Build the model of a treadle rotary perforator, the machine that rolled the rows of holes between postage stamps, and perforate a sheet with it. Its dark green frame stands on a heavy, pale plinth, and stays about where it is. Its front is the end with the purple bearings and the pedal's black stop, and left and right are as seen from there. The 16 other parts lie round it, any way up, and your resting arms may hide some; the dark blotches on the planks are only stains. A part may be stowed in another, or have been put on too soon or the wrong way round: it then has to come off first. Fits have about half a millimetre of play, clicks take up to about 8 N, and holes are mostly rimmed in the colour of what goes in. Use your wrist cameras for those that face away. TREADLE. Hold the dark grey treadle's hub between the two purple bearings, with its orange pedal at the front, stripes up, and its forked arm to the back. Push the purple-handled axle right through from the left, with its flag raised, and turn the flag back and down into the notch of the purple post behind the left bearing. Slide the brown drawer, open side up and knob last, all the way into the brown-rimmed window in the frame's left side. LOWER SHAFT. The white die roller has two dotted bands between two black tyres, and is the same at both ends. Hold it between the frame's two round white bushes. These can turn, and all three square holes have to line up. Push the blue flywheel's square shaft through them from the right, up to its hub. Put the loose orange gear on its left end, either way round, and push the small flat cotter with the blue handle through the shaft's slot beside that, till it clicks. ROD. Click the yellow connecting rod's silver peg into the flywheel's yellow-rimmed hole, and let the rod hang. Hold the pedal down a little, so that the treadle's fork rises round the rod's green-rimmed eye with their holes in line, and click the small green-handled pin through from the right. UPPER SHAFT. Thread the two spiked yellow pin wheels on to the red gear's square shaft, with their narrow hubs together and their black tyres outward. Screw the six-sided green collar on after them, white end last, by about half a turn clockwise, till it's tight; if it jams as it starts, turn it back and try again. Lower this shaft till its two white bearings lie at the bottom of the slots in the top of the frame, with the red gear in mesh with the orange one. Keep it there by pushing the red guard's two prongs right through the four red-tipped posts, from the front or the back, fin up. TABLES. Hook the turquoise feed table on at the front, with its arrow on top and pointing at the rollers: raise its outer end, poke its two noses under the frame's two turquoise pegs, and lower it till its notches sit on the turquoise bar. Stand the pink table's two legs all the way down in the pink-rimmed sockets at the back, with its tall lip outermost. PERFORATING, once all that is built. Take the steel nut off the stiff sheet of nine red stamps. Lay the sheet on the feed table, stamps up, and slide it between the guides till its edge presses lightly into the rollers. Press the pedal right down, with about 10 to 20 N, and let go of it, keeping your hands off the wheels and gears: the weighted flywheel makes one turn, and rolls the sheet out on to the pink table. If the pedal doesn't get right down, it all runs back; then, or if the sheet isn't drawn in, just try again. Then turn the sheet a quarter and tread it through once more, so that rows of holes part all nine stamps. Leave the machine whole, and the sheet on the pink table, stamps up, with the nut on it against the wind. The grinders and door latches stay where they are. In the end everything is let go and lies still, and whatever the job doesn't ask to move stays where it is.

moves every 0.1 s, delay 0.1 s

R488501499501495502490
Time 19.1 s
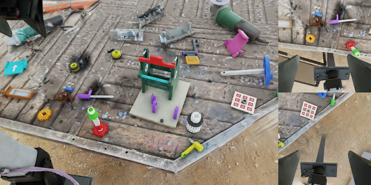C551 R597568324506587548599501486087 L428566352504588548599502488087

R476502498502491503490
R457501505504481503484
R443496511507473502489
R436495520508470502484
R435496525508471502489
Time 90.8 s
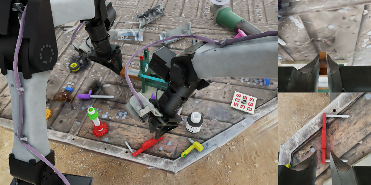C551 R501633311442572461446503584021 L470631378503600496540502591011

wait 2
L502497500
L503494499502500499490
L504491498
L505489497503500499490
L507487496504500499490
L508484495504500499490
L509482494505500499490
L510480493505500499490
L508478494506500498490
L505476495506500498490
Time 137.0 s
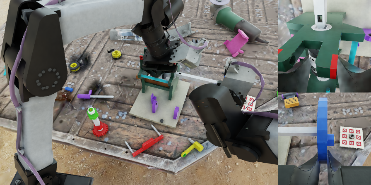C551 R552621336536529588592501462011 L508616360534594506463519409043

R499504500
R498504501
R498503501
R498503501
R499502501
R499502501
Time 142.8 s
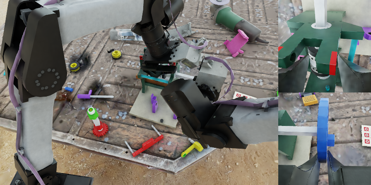C551 R538622342533531589593504464011 L508615360534594507463519409052

R493501498499497502490 L503467496502501497500
R493501498499497502490 L501464494
R493501498499497502490 L501463497502500497500
R493501498499497501490 L502466497503500496500
R493501498499497501490 L501481496501500498500
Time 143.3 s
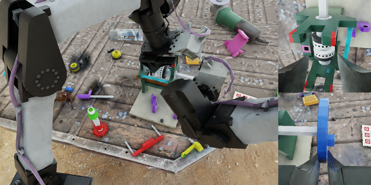C551 R538622342533531589593504464011 L507606359533594506463519409052

R493500498499497501490 L500492495
R494501498499497501490 L501495496
R494501498499497501490 L501495495
R494501498499497501490 L500495494
R494501498499497501490 L500495494
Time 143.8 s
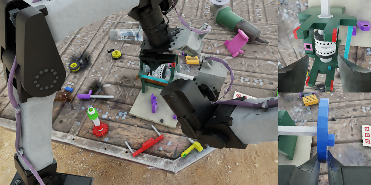C551 R538622342533531589593504464011 L507605359534594507463520409052

R494501498499497501490 L500494495
R494501498499497501490 L500494495
R494500498499497501490 L500495495
R494501498499497501490 L499496496
R494501498499497501490 L499499497
R494501498499497501490 L500501498
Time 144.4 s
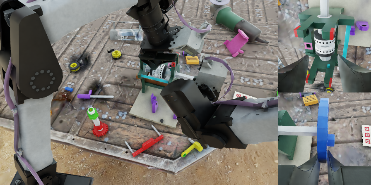C551 R538622342533531589593504464011 L507603358535593508463521409052

R494501498499497501490 L500502498
R494500498499497501490 L500501499
R494500498499497501490
R494501498499497501490
R494501498499497501490
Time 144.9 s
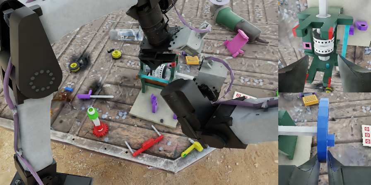C551 R538622342533531589593504464011 L507604358534594507464521409052

R494501498499497501490
R496501499499500498490
R499501500499503494490
R498500501499503495490
R500501500500502496490
R500502500500502496490
R499502500500502496490
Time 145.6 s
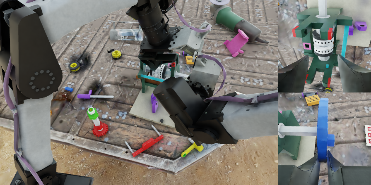C551 R535621343534531589593503463011 L507604358535594507464520409052

R501501500500502496490
R502502499499502496490
R501502499499502496490
R501502499500502496490
R501502500500501496490
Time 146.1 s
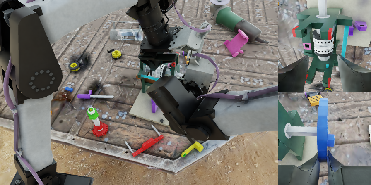C551 R532621344534531589593504463011 L507604358535594507464520409052

R501502500500501495490
R502502499499501495490
R501502499499501495490
R500502500499501495490
R500502500499501496490
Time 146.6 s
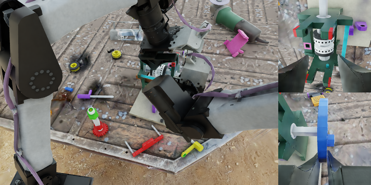C551 R530621345534531589593504463011 L507603358535593507464521409052

R500502500499501496490
R500502500499502496490
R500502500499501496490 L500502500
R499503500500501497490 L500502500
R498503500500501497490 L500502500
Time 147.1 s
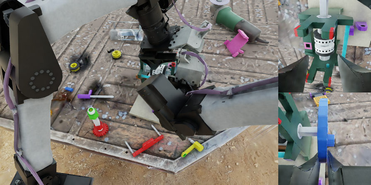C551 R528621346535530589593502463011 L507603358535593507464521409052

R498503500499501497490 L500502500
R497503501 L500502500
R500503500 L500502500
R502503499 L500502499
R502504499 L500502499
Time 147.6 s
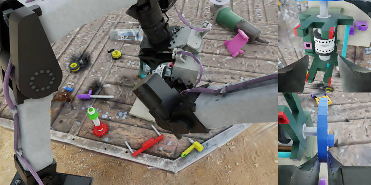C551 R526621347535530589593502462011 L507603358535593508464521409052

R502504499 L500502499
R502503499 L500502499
R503503499 L500502499
R503503499 L500502499
R503503499 L500502499
R503503499 L500502499
R502503499 L500502499
R502503499 L500502499
R502503499 L500502499
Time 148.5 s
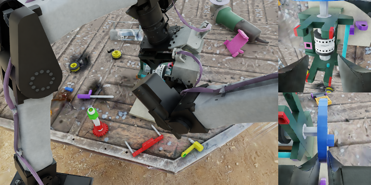C551 R526621347536530588592502462011 L507603358535593508463521409052

R502503499 L500502499
R502503499
R502503499
R502503499
R502503499
R502503499
R502503499
R502503499
R502503499
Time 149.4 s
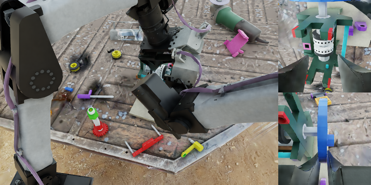C551 R526621347536529588592502462011 L507604358535594507464520409052

R502503499
R502503499
R502503499
R502503499
R502503499
R502503499
R502503499499500499514
R502503499499500499510
R501502499500500499508
R502502499
R502502499
R502502499
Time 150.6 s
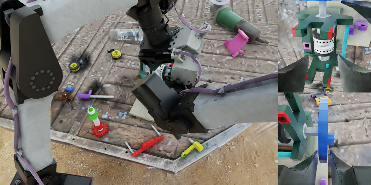C551 R526621347536529589593501462021 L507604358534594507464520409052

R503493497502501501500 L494486501500499500500
R503483495504502502500 L487474503501497499500
R500480489505503503500 L476456498502494499506
R498478486505503504500 L469442493504492498506
R492472484508504508500 L458430487507489497507
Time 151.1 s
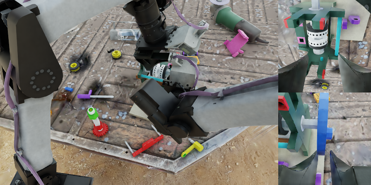C551 R526623342536531588593493465021 L503600355529595503464514408056

R489465486511505512500 L452420486511486494500
R493466486511504516500 L446424484514483494505
R501470484508502518500 L442434481513480494500
R519466490507500521494 L441443482515476492505
R533465493506498523494 L441451483515473489500
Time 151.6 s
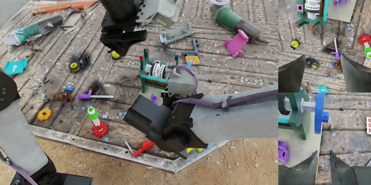C551 R525620332532533589594494468020 L486576346535592517480525405064

R542465498504496524493 L444459484517469486505
R550469501501495523500 L445465483517466483500
R549478504499494524495 L447477483515464481506
R544484506499494527500 L449486485513462479500
R534491509498494531500 L452498487511461479505
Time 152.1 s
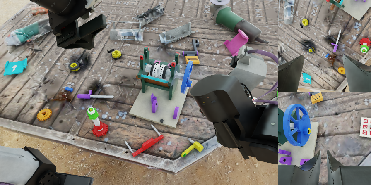C551 R543610331516538591592527472009 L468561339544574551522546414072

R526495511497495534500 L454505489509459478500
R515505513493495536500 L455513491507458477505
R508513513489495537500 L455518494506457476500
R500512514489494542492 L455525496504456476506
R495508515491494546492 L456529497502455476500
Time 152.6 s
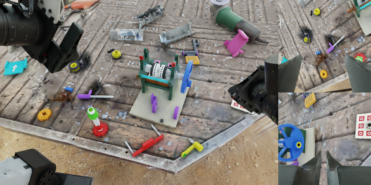C551 R556613337500551586576556467004 L455565335535552578570541441079

R488503515492493549500 L456533498501455477500
R483501514492492550500 L456535499500454477500
R477500513491489551500 L455538501499454478500
R474498511491488550500 L456540502498454478500
R472491514493484547500 L457544503495454480500
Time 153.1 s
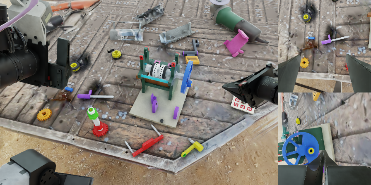C551 R553619346466550580538585464000 L443581335506548588597516484082

R471482518496482545500 L459547504493455482500
R467482515496479540500 L460547504492455483500
R464481512497476537500 L461547503491456484500
R467486507496477530500 L465545502490457484500
R468490503494477525500 L468544502490459484500
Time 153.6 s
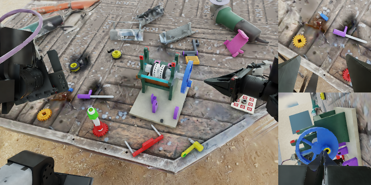C551 R540619352428524565503595468000 L429602337475563573593497535082

R476488502495483517500 L468537507491459485500
R485487504496490512500 L468530510492459486500
R494486508498497507500 L468526511494459490500
R499487513499502504500 L468521514496459493500
R500487511500501503500 L469514516499464497500
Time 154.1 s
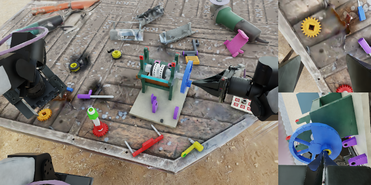C551 R532619351415514550494593463000 L418622338459583538563496577082

R499487508500499503500 L468514515499470499500
R499487508501499503500 L473515505498480502500
R500487508 L477517497497489504500
R500488508 L482510496499494505500
R500488508 L484508493497496505500
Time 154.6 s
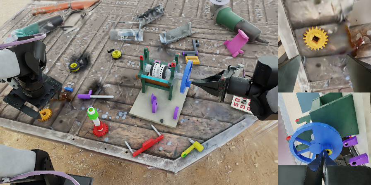C551 R532619351414514549493593463000 L412631342455587521540498592082

R500488508 L486504493497497505500
R500488508 L487501495498497505500
R501489507 L488499495499498505500
R501493505 L488499494498498505500
R501495503 L488499494498498505500
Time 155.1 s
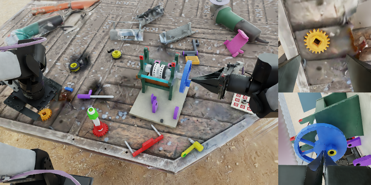C551 R532617353414512549492593463000 L411633341455587520539499592082

R501497501 L488499494498498505500
R501498501 L490499494498498505500
R501498500 L493499496499499504500
R501498500 L495499498
R501498500 L497499499
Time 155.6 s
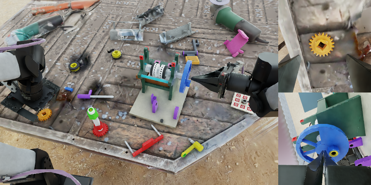C551 R532616353414512549491592463000 L408633340452586518538502593082

R501498500
R501498500
R501498500
hold
hold
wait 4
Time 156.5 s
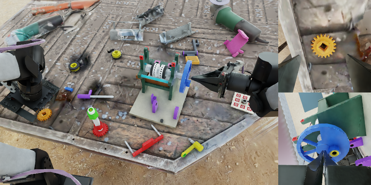C551 R532616353414511549491593463000 L408633340451585517538503593082

hold
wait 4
L500502500
L498504501
L496509501
L494513501
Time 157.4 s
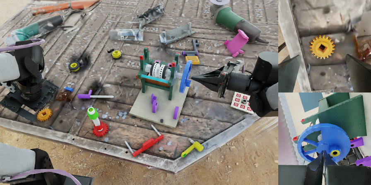C551 R532616353414511549491593463000 L407633341450585519537501593082

L494516499498501499500
L495519497497501499500
L498516496496501499500
L500513496495502499500
L501509497496501499500
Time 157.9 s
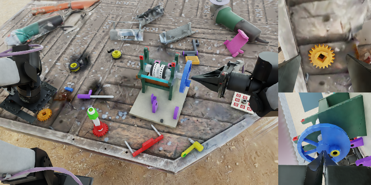C551 R532616353414511549491593463000 L404636342449584521536499593082

L501508497497501499500
L502507497497501499500
L502507497497501499500
L502507497497501499500
L502506498497501499500
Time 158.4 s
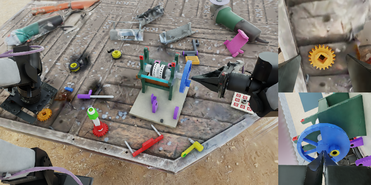C551 R532616353414511549491593463000 L404637342450584520537500593082

L501503499
L501501500
hold
hold
L500499501500500500460
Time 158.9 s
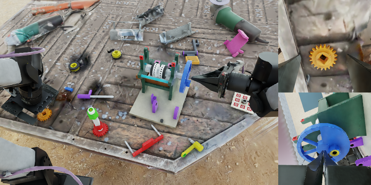C551 R532616353414511549491593463000 L405639341450585519537501593082

L500499501500500500460
L500499501500500500460
L500499501500500500460
L500499501500500500460
L500499501500500500460
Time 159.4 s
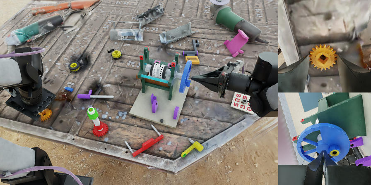C551 R532616353414511549491593463000 L405639341450585519537501593050

L499487507503500500490
L498475513506500501490
L503466517508502500490
L508459519510503498490
L523458520512507490490
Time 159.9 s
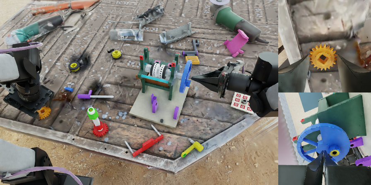C551 R532616353414511549491593463000 L405634341451585518538502593050

L536460523513510483490
L552463527515514474490
L562465530515517468490
L567476531512519464490
L568485531508520462490
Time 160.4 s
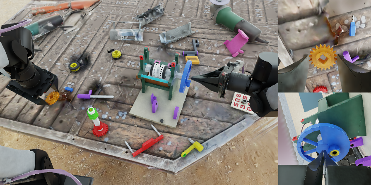C551 R532616353414511549491593463000 L418623348478592533547481586050

L571487530506520460490
L575483529507520459490
L577476529509521458490
L577474528509521458490
L577477525506521458490
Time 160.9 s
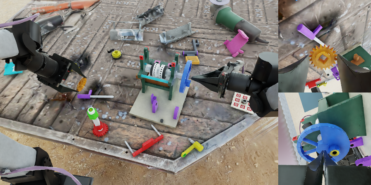C551 R532616353414511549491593463000 L439622358524590537550456575050

L577478522503522458490
L575479520501523458490
L573480518500524458490
L570481514498524459490
L567481510496524461490
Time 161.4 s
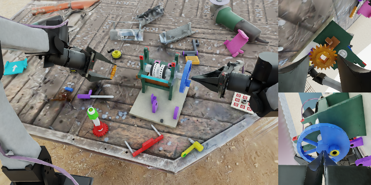C551 R532616353414511549491593463000 L469622372574562526539428558050

L555481503496519468490
L543480498495515475490
L526480491495509485490
L515481489496504492490
L508483490497503494490
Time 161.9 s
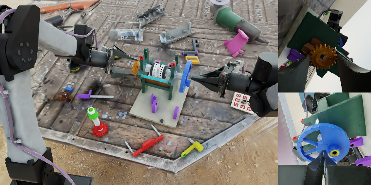C551 R532616353414511549491593463000 L486621374592538510527420553050

L506483489497504493490
L505483489499504494490
L505484490499504494490
L504486491500503495490
L504486491500503496490
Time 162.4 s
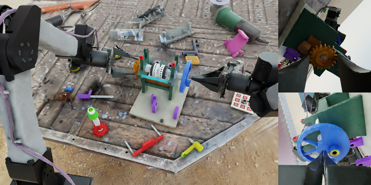C551 R532616353414511549491593463000 L487620374593535508525420555050

L504487491500503496490
L504487491500503496490
L504487492500502497490
L502489496
L501492499
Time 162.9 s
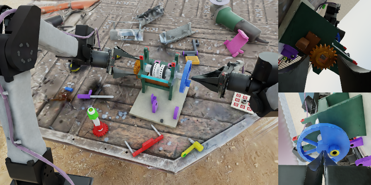C551 R532616353414511549491593463000 L488618372594533506524420555050

L500497500
hold
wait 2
L501501500
L502501499
L503501498500501500490
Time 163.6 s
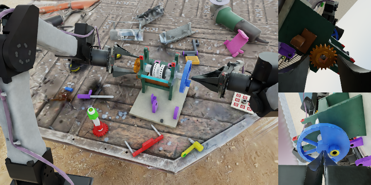C551 R532616353414511549491593463000 L488616371595532506523419554050

L505501497
L505500498500502500490
L505500498
L503500499
L502500500
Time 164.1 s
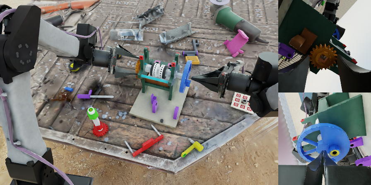C551 R532616353414511549491593463000 L490616370595531505524419554050

hold
L502500501
L502500501
L502500500
hold
L502501500
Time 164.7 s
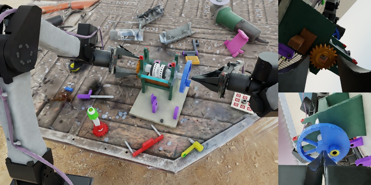C551 R532616353414511549491593463000 L491616370595531504524419554050

hold
L502501500
hold
L501501500
L501501500
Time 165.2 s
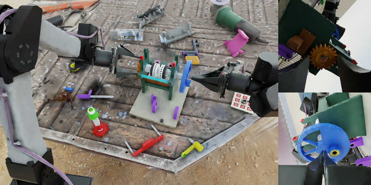C551 R532616353414511549491593463000 L491616370595531504524419554050

L502502499
L502501500
L501501500
L501501500
hold
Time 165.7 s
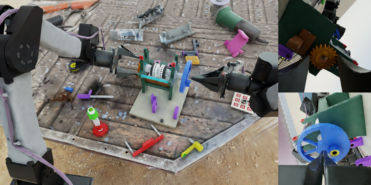C551 R532616353414511549491593463000 L492616370595531504524419554050

hold
hold
hold
hold
hold
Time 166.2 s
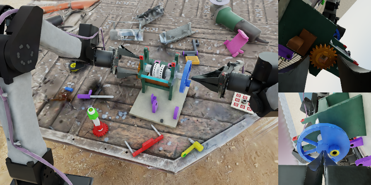C551 R532616353414511549491593463000 L492616370595531504524419554050

hold
R499500501
R498500501
R496499503500501500500
R493498504
R493498503
R491498503
R490498505
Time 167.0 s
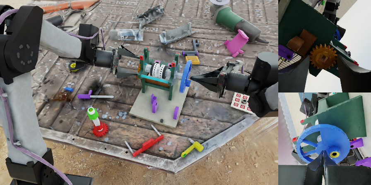C551 R531616353414512550491593463000 L492617370595532504524419554050

R490497505
R490497506
R490497507
R490497507
R489498508
